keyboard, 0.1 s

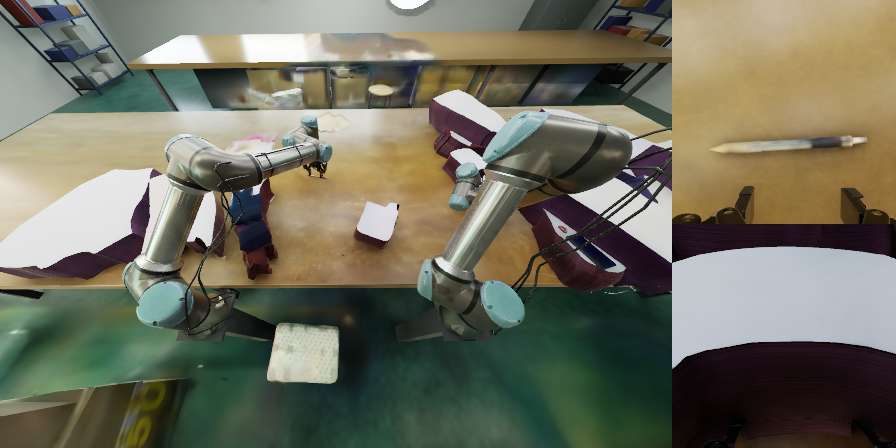R 747 755 635, 67 75 0, 0 0 -100, 74. L -125 729 850, 0 100 0, 95 0 -31, 65. Camera 777, -1 82 57, 100 1 0

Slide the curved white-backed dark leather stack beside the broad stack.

R> d4 L> a1 r4 s2 e1 x1
